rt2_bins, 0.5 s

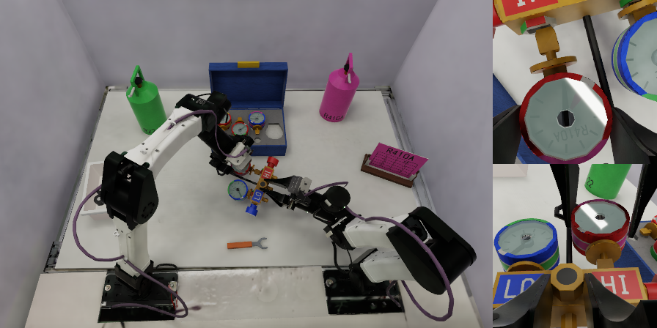R 232 -48 162, 40 91 9, 86 -41 31, 22. L 306 25 158, -26 -62 -74, -72 63 -28, 58. Camera -173 20 939, 52 -1 -85, -2 -100 0

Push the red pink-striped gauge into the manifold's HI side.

0 128 128 129 129 128 129 255 126 120 128 128 128 128 209
